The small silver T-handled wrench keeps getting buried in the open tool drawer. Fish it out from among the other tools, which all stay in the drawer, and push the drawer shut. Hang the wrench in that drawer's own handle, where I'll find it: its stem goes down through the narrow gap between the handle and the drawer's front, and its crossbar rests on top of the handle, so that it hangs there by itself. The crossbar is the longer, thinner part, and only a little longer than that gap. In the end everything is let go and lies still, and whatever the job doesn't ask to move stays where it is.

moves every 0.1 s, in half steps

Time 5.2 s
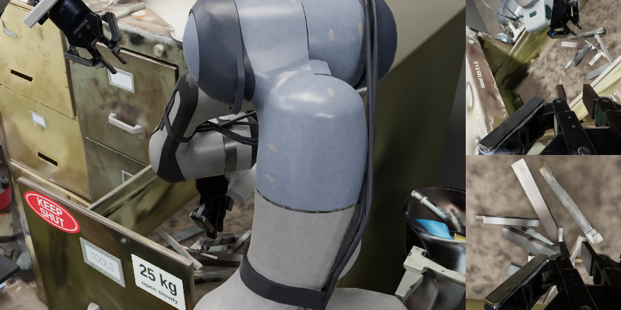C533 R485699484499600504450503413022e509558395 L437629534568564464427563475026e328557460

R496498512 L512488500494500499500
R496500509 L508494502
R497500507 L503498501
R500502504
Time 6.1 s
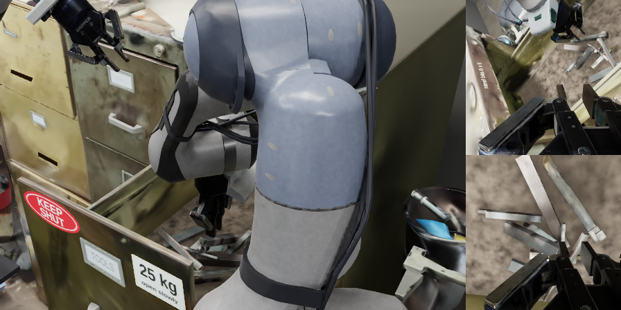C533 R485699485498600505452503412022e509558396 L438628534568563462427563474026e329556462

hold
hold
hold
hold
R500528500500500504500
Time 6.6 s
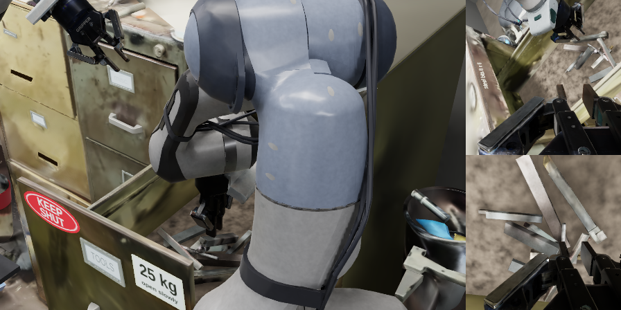C533 R485699485498600505452503412022e509558396 L438628534568563462427563474026e329556462

R503558501502500511500
R503562501503500512500
R501576494500502514500
R497574492500504514500
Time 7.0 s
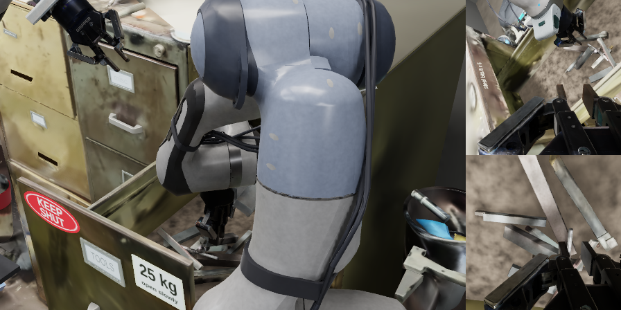C533 R486706487495600507454504411022e511561402 L438628534568563462427563474026e329556462

R495566492499504513500
R493550493499504510500
R493540493498504508500
R492530495499504506500
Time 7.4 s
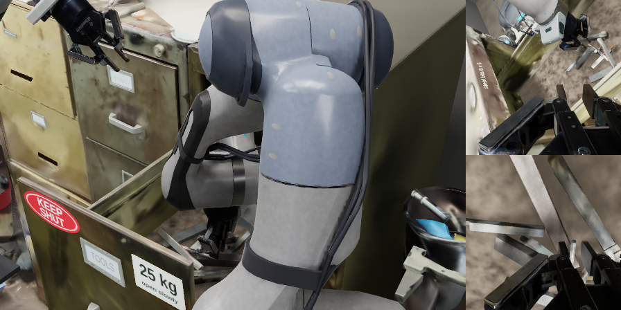C533 R486715486491599507454502411022e512565409 L438628534568563462427563474026e329556462

R493524497499504506500
R493522500
R494518499
R496518500
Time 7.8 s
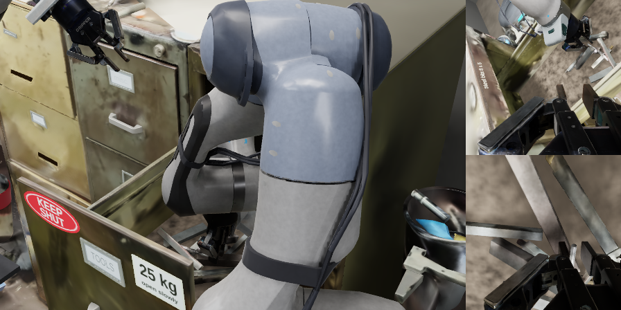C533 R486718486490599507454501411022e513567411 L438628534568563462427563474026e329556462

R496520500
R496522500
R496518500
R497514499
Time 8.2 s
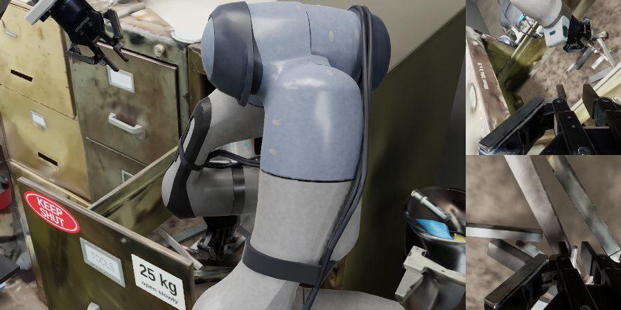C533 R485719486489599507453501412022e513568412 L438627533568563463427563474026e328557461

R497514499
R497514499
R497514499
R497514499
R497514499
R497514499
R497514499
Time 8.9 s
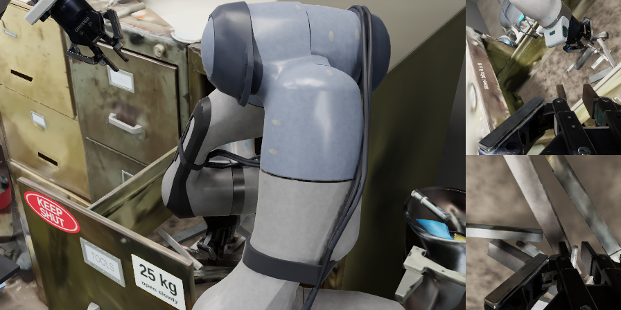C533 R485719487489599507453501412022e512568412 L438627533568563463427563474026e328557461

R497514499
R497514499
R497514499
R497514499
R497514499
R497512499494502490500
R497508499487502480500
R498508497487502480479
R498508497490502485479
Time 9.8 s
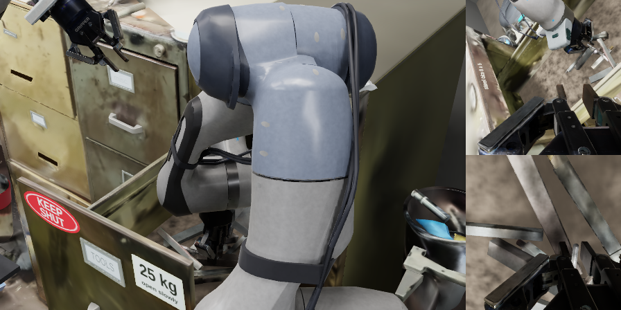C533 R485719487495600504453501411014e509568412 L438627533568563463427563474026e328557461

R500508496495504492480
R505508492496504493494
R506508494496504493494
R506508494496504493494
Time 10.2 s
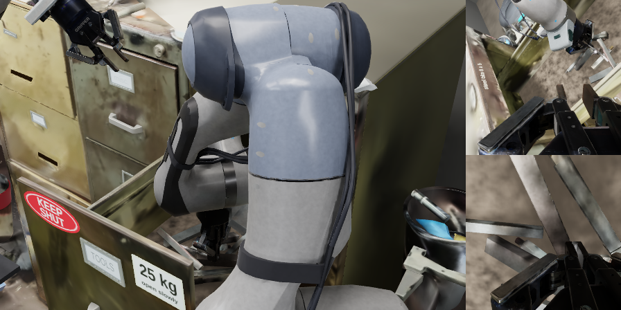C533 R484719487497600503454501411007e507568413 L438627533568563463427563474026e328557461

R505508492495504496494
R506508494496504498494
R506508494
R506508494
R503504493493512500494
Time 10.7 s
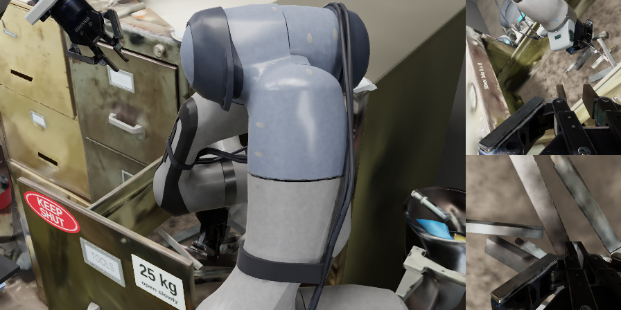C533 R484719487497600503453501412007e507568413 L438627533568563463427563474026e328557461

R501498494489520502494
R501490494479518511494
R501484494470514519494
R501474494464510525494
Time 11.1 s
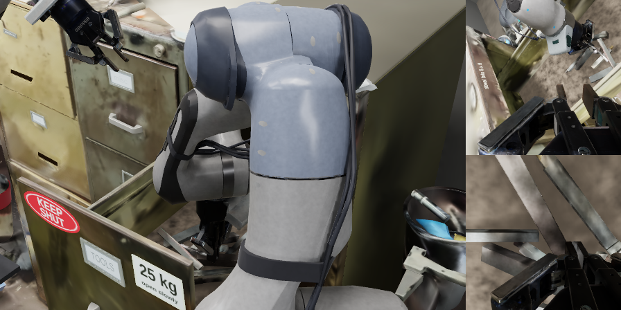C533 R484719486494600493447491416007e509569414 L438627534568563463427563474026e328557461

R500468496464504530494
R486464492476502525494
R473462487484502520494
R454462477491498513494
